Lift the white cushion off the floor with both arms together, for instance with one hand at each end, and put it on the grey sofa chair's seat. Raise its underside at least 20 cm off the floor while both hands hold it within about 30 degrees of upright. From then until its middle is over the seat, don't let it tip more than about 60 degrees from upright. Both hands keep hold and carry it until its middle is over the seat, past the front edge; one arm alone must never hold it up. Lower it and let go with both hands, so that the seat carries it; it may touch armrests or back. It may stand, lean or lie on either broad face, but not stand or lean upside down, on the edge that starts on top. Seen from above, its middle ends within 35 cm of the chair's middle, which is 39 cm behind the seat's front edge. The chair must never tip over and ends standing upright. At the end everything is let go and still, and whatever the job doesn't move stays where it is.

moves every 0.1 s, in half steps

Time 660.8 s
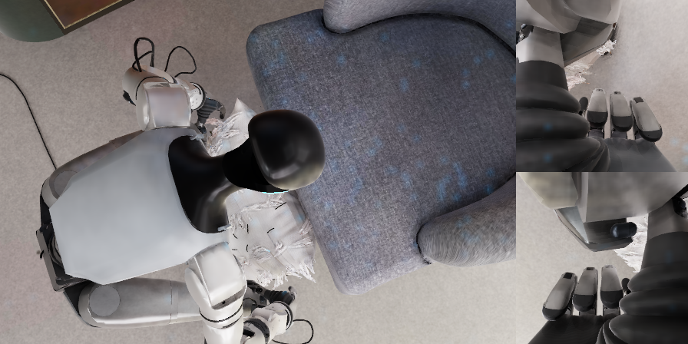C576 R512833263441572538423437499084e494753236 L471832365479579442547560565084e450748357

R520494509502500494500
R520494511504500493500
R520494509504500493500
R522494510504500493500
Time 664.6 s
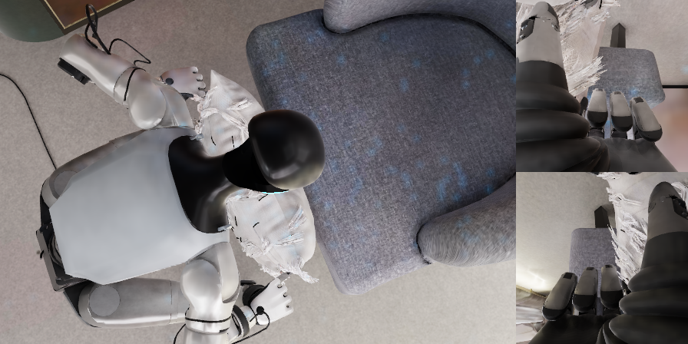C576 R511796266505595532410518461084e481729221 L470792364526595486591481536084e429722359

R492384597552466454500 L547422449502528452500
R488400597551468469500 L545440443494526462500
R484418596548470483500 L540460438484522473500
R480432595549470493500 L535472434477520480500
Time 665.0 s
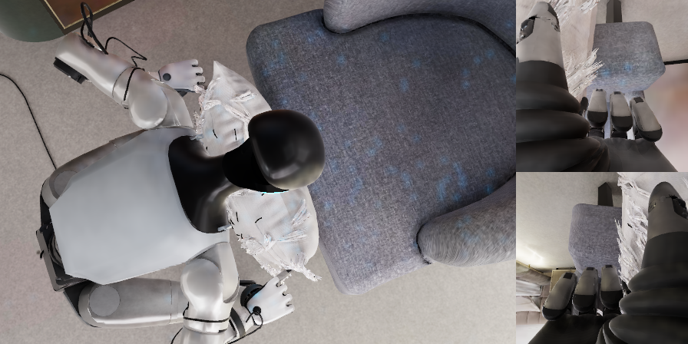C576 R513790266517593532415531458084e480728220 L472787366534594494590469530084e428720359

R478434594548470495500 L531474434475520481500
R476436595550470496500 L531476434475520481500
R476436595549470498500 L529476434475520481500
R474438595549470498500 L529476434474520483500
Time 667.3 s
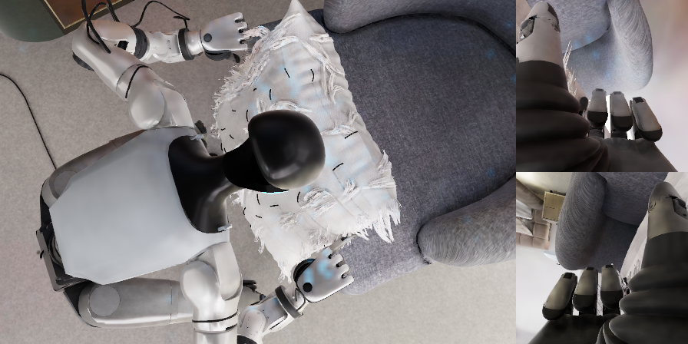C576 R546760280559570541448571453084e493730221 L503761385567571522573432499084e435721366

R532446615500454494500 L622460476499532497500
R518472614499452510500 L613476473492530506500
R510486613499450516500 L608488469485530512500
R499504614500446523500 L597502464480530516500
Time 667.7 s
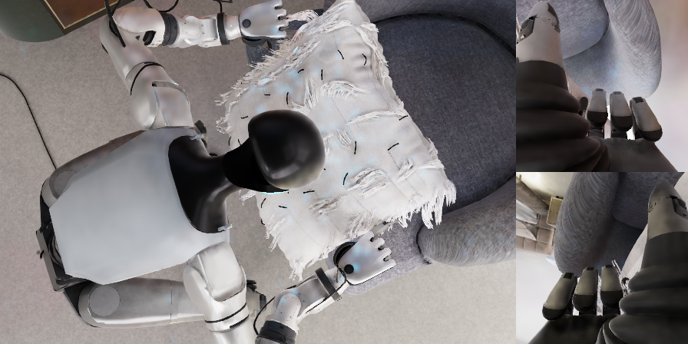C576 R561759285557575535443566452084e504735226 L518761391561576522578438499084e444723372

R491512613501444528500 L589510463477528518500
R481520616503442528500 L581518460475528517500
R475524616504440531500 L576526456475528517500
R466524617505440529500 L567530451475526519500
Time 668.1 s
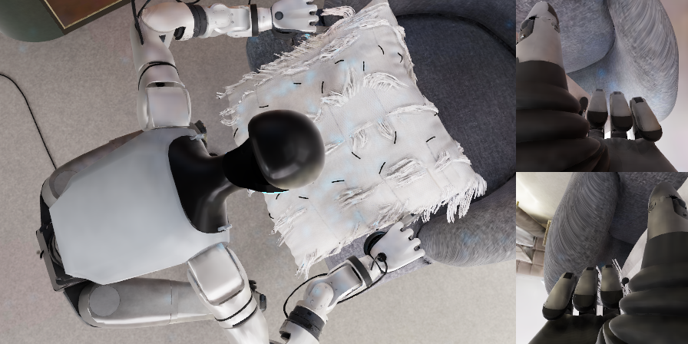C576 R574767290542586530431552450084e513739233 L532768396548587515587451504084e458727375

R462522618507440530500 L563532446475526519500
R456518616508442526500 L557532444476526515500
R452514617511442525500 L556530441476526513500
R448508613512444521500 L551526437477526511500
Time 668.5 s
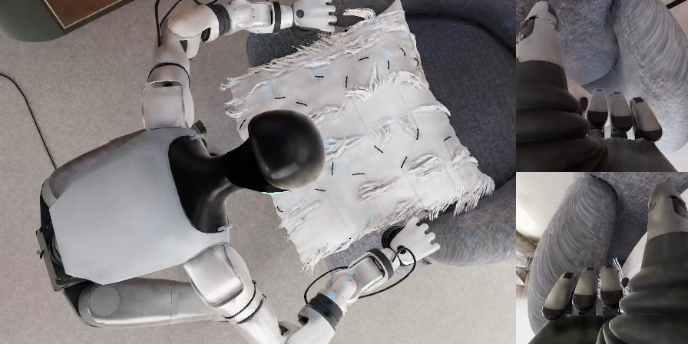C576 R580775292530592526424539448084e518742240 L539774398536592511593463507084e469731374

R447502613514446520500 L548524434478526509500
R439488610516446514500 L537512430478526501500
R432478606520448509500 L530504426480526497500
R429470602521450505500 L527494421479526493500
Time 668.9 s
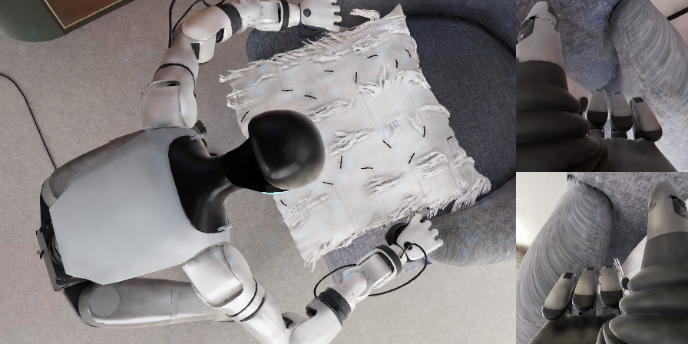C576 R582779294521595524423531444084e521743243 L541778401528595510595471509084e475732373

R434466600523454501500 L532490418480528489500
R437462599525456500500 L536486415479528487500
R439460597525456500500 L537486416479528487500
R439460597523456500500 L537486416479528487500
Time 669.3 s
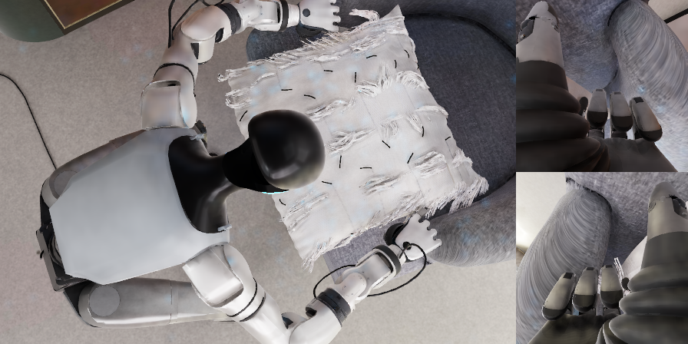C576 R581780294520595524423530444084e521743243 L540779401527596511596472509084e475732373

R438460599523456500500 L537486416479528487500
R438460599525456500500 L537486417479528487500
R462466567517470500500 L529486453489516490500
R487470538511482498500 L518488489496504494500
R488470511509490492500 L499488508499496491500
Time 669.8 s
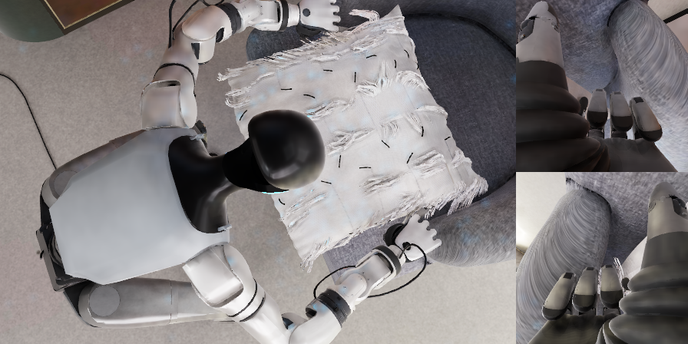C576 R581780294520595524424530442084e520742242 L540779401527596511596472509084e474732373

R490472486508498490500 L480488527501490490500
R471466467508506482500 L455480527506484481500
R477444450514516471500 L443464525510480472500
R478418446519518458500 L441444518513482462500
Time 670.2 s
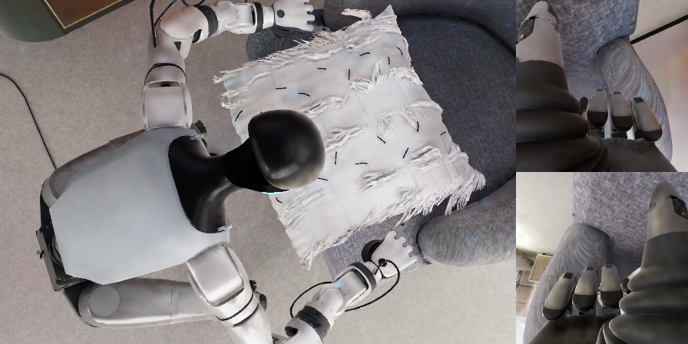C576 R569784284522595522423531443084e512741234 L525782404528595516594470515084e463732374

R476408454523514453500 L451428513512486453500
R478402465523508453500 L457424508512490453500
R485400476522504455500 L461426508512494458500
R506414496519502464500 L490440509510496470500
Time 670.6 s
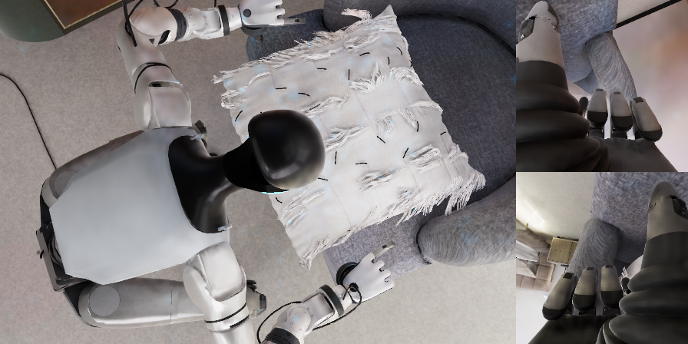C576 R561777275538588527427547450084e503734225 L514775404544587523586452517084e451727373

R520432509514500473500 L509456510507498479500
R525448513510500482500 L516470510505498487500
R520462511506498487500 L511478510503498492500
R517464512506498487500 L509480510503498492500
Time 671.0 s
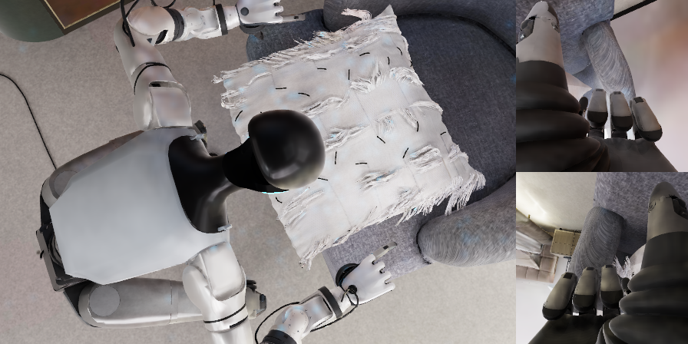C576 R561774275542586529429551452084e503733225 L514773404548585524584448516084e450727373

R517466512506498487500 L509482510503496492500
R518466510506500487500 L509482510503496492500
R518468510506500489500 L509482510502498494500
R516468510506498489500 L509482510502498494500
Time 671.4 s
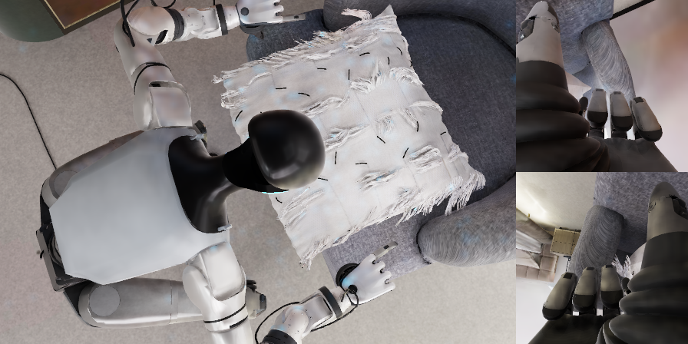C576 R561774275543585529429552452084e503733225 L514773404548584524584448516084e450727373

R515468512506498489500 L508482509500498494500
R516468510506498489500 L508482509500496494500
R518466510504500489500 L509482510502496494500
R518466510504500489500 L509484510502498494500
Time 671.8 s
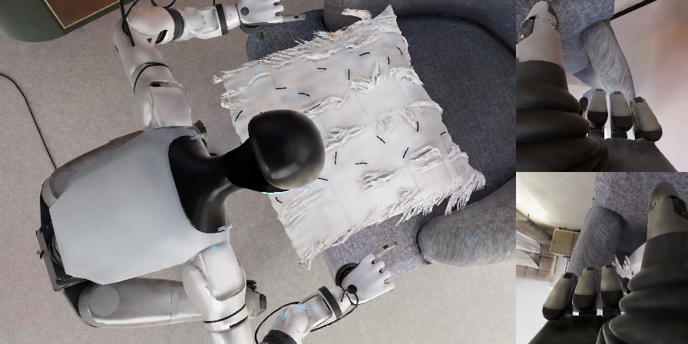C576 R561774275543586529429552452084e503733225 L514772404548584524584448517084e450727373

R518468510504500489500 L509484510502498494500
R517468512506498489500 L508484509502498494500
R517468512506498489500 L506484506502498494500
R515468512506498489500 L508484507502498494500
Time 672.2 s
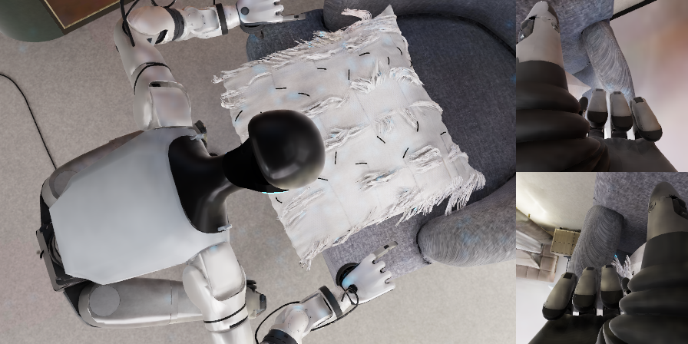C576 R561774275543586529429552452084e503733225 L514772404548585524584448517084e450727373

R516468510506498489500 L508484507502498494500
R516468510506498489500 L508484509502498494500
R516468510506498489500 L508484509502498494500
R518468508504500489500 L508484509502498494500
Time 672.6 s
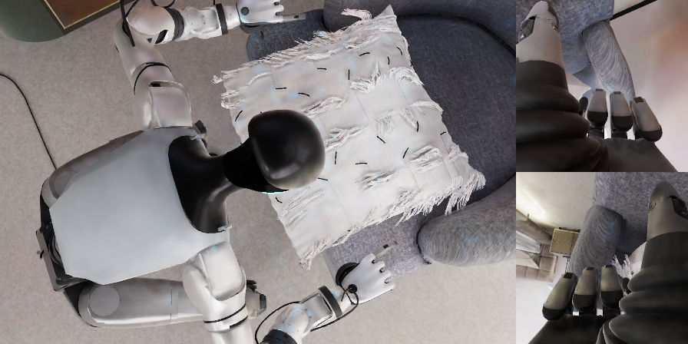C576 R561774276543586530429552452084e503733225 L514772404548585524584448517084e450727373

R518468508504500489500 L508484509502498494500
R513474506503500491500 L509484510502498494500
R510476508503498492500 L508486507502498494500
R510478508503498492500 L506486506502498494500
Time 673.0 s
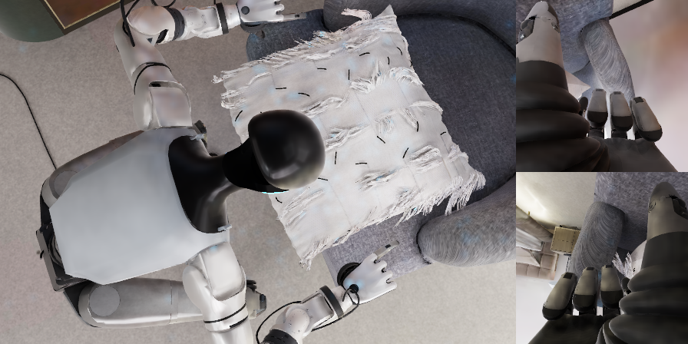C576 R562773276544585530430553452084e503733225 L514772404548584524583447517084e450727373

R510478508504498493500 L506488506
R510480508504498493500 L506488506
R510478508504500493500 L506488506
R511480506503500492500 L504490506
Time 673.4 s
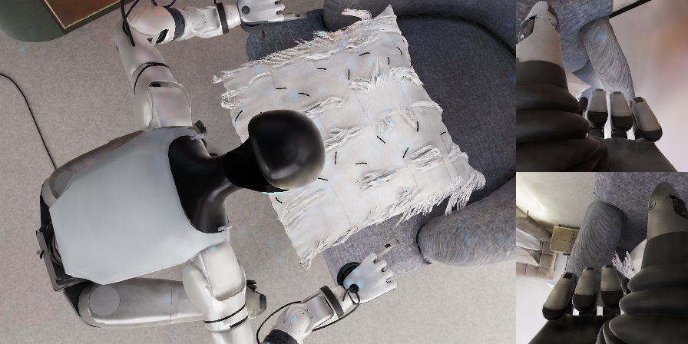C576 R562772276544585530430553452084e503733225 L515772404549584524583447516084e450727373

R511480506503500492500 L504490506
R510480508504500493500 L504490506
R510480508504500493500 L504490506
R510480508503500492500 L504490506
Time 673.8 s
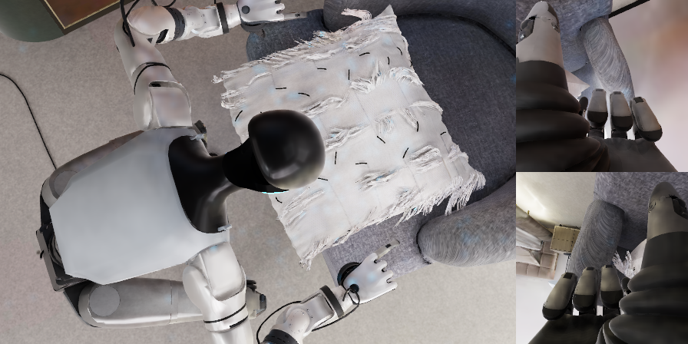C576 R562772276544584530430554453084e503733225 L515771405549584525583447516084e450727373

R510480508502498494500 L503492503
R508480507502498494500 L501494503
R508480507504498493500 L501496503
R510480508504500493500
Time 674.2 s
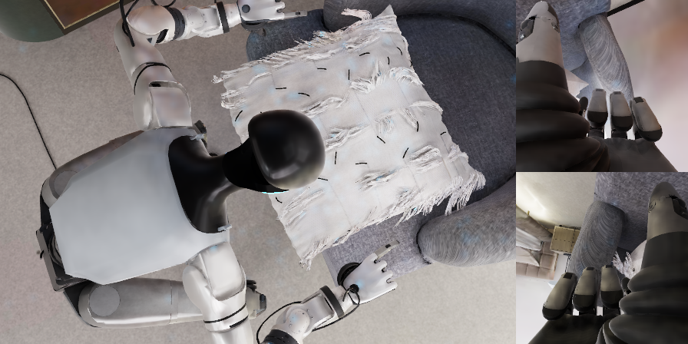C576 R562772276544585530430553452084e503733225 L515771405550583525582446517084e450727373

R510480508504500493500
R511480506503500492500
R509482505502500494500
R508482507502500494500
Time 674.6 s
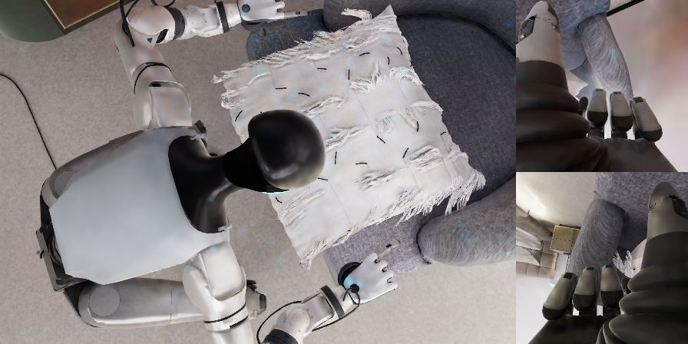C576 R562772276545584530430554453084e503733225 L515771405550583525582446517084e450727373

R508482507502498494500
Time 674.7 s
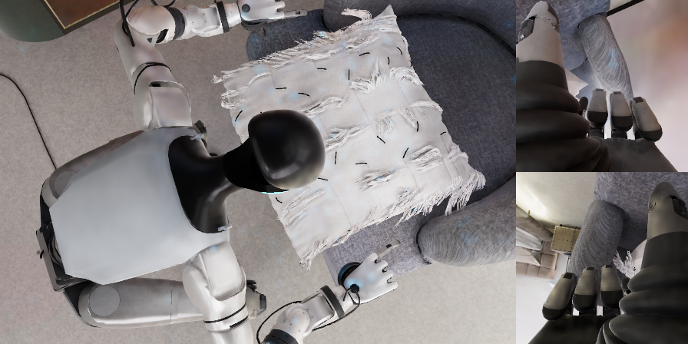C576 R562772276544584530430554453084e503733225 L515771405550583525582446517084e450727373

done
